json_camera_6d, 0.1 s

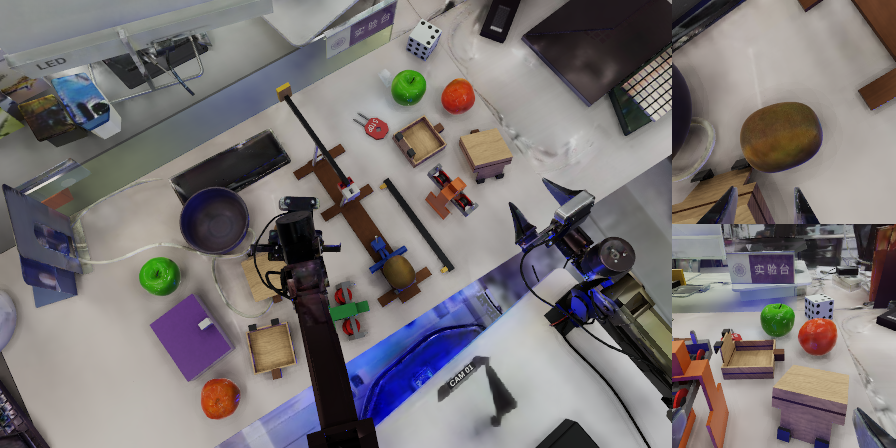R 381 -55 961, -57 -77 29, 82 -54 18, 84. L -92 27 983, -23 -24 94, 97 3 25, 31. Camera 1062, 1 -23 -97
{"right": {"position": [0.381, -0.055, 0.961], "rotation": [-0.019, -0.336, -0.942, 0.823, -0.540, 0.176], "gripper": 0.084}, "left": {"position": [-0.092, 0.027, 0.983], "rotation": [0.085, -0.970, -0.227, 0.968, 0.027, 0.248], "gripper": 0.031}}

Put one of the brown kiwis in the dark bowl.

{"right": {"position": [0.381, -0.055, 0.961], "rotation": [-0.019, -0.336, -0.942, 0.823, -0.540, 0.176], "gripper": 0.084}, "left": {"position": [-0.093, 0.026, 0.987], "rotation": [0.264, -0.948, -0.177, 0.947, 0.220, 0.233], "gripper": 0.045}}
